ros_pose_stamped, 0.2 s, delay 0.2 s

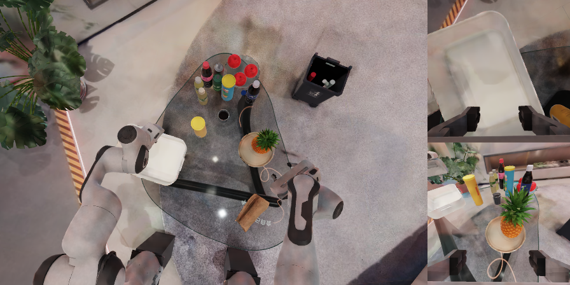R 591 -305 231, 41 52 -75, 72 -69 -9, 78. L 594 312 176, 0 0 -100, 88 -47 0, 49. Camera 499 -32 1234, 16 5 -99, 19 -98 -2
right_pose: {position: {x: 0.5906, y: -0.3046, z: 0.2312}, orientation: {x: -0.867, y: -0.350, z: -0.308, w: 0.177}}
right_gripper: {position: 0.0780}
left_pose: {position: {x: 0.5939, y: 0.3116, z: 0.1761}, orientation: {x: 0.857, y: 0.516, z: -0.001, w: 0.001}}
left_gripper: {position: 0.0488}

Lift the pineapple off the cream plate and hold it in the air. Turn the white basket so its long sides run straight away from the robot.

right_pose: {position: {x: 0.6361, y: -0.3143, z: 0.2160}, orientation: {x: -0.822, y: -0.396, z: -0.354, w: 0.206}}
left_pose: {position: {x: 0.6403, y: 0.3216, z: 0.1545}, orientation: {x: 0.808, y: 0.589, z: 0.000, w: 0.000}}
left_gripper: {position: 0.0486}
